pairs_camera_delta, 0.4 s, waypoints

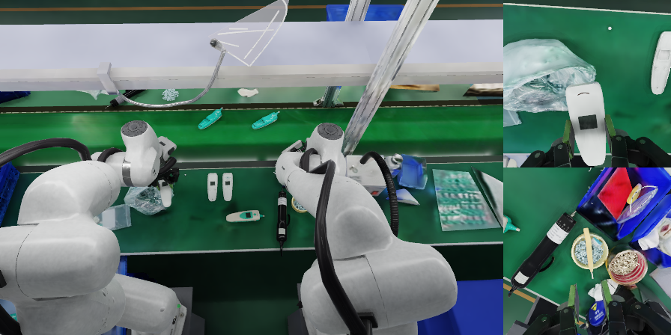R 201 73 1096, -2 50 87, 72 -59 36, 32. L -319 68 1114, -1 51 86, 98 -17 11, 40. Camera 1145, 1 -50 -87

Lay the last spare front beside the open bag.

R: position x=+0 y=+0 z=+0 grip=+1 | L: position x=+78 y=-21 z=+77 rotation rx=-0.5 ry=+4.2 rz=+6.9 grip=-40
